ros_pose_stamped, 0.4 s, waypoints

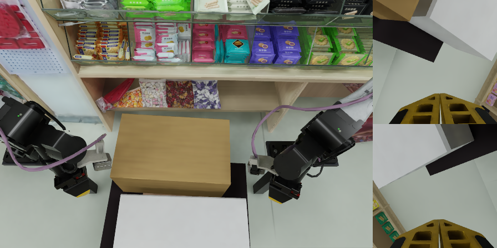R -146 -270 583, -45 22 -86, 74 -44 -50, 0. L -132 222 590, -45 -28 -85, -73 -43 53, 0. Camera -276 -25 1260, 45 -2 -89, 0 -100 2
right_pose: {position: {x: -0.1459, y: -0.2695, z: 0.5826}, orientation: {x: -0.836, y: -0.483, z: 0.145, w: 0.217}}
right_gripper: {position: 0.0000}
left_pose: {position: {x: -0.1316, y: 0.2221, z: 0.5904}, orientation: {x: 0.835, y: -0.476, z: -0.132, w: 0.244}}
left_gripper: {position: 0.0000}

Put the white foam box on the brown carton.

right_pose: {position: {x: -0.2049, y: -0.2425, z: 0.5752}, orientation: {x: -0.757, y: -0.611, z: -0.075, w: 0.221}}
right_gripper: {position: 0.0001}
left_pose: {position: {x: -0.1932, y: 0.1918, z: 0.5767}, orientation: {x: 0.744, y: -0.627, z: 0.063, w: 0.222}}
left_gripper: {position: 0.0002}
